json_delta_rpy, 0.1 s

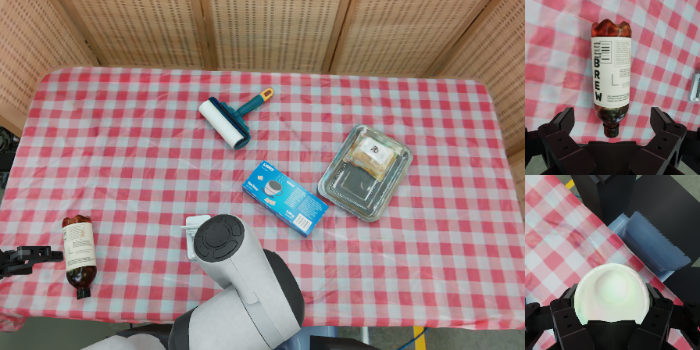R 180 -12 124, -17 -18 -97, -75 67 0, 68. L 205 455 124, 13 -36 -92, 31 -87 38, 85. Camera 161 -8 874, 35 1 -94, 7 -100 1

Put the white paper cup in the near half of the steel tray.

{}
